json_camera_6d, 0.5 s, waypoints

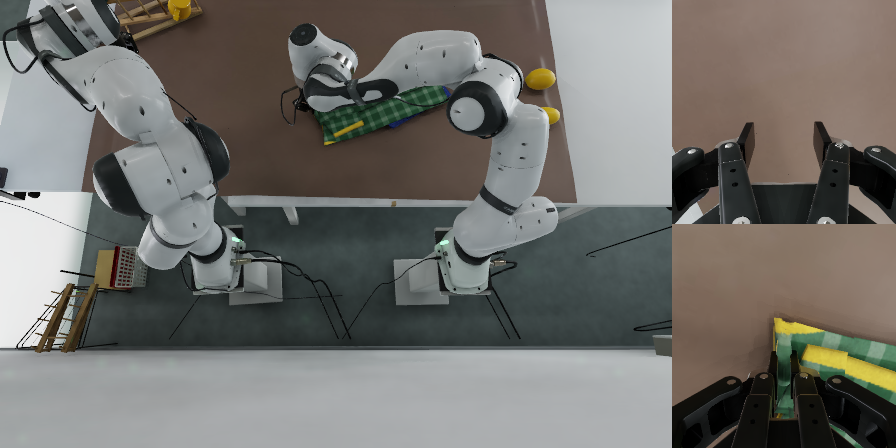R -73 -382 1247, 1 23 97, 87 -48 10, 12. L -560 -409 1038, -1 25 97, 22 -94 25, 51. Camera 1139, 0 -25 -97
{"right": {"position": [-0.073, -0.382, 1.247], "rotation": [-0.489, -0.847, 0.209, 0.872, -0.478, 0.103], "gripper": 0.012}, "left": {"position": [-0.560, -0.409, 1.038], "rotation": [-0.976, -0.214, 0.047, 0.219, -0.944, 0.247], "gripper": 0.051}}

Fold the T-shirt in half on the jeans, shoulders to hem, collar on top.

{"right": {"position": [-0.044, -0.411, 1.180], "rotation": [-0.479, -0.866, 0.147, 0.851, -0.417, 0.319], "gripper": 0.000}, "left": {"position": [-0.560, -0.410, 1.038], "rotation": [-0.976, -0.214, 0.047, 0.219, -0.944, 0.247], "gripper": 0.051}}
